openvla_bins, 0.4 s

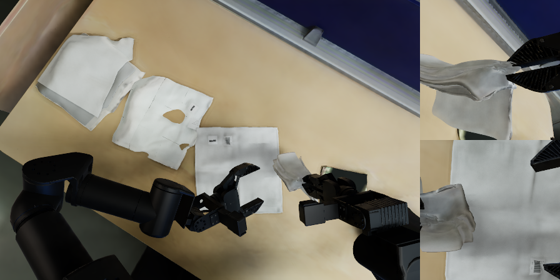R 272 113 773, -21 -8 97, -11 -99 -11, 9. L 158 123 822, 85 -30 44, 16 93 33, 106. Camera 1015, 0 -12 -99

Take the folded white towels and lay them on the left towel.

121 126 127 127 127 124 0 133 131 125 131 132 134 249
